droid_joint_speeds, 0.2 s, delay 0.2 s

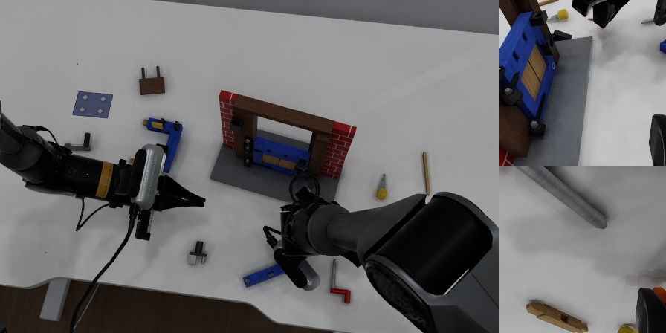R joints 49 126 -57 -53 38 -39, 287 -132 29, 35 -34 -87, 70 71 0, 9. L joints 1 130 -43 91 -64 6, 274 104 90, 5 -91 -41, -98 4 -21, 0. Camera 5 -17 886, 39 5 -92, 13 -99 0

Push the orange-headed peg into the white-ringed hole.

[0.22, 0.27, -0.53, 0.01, 0.16, -0.96, 1.00, 0.00, 0.00, 0.00, 0.00, 0.00, 0.00, 1.00]
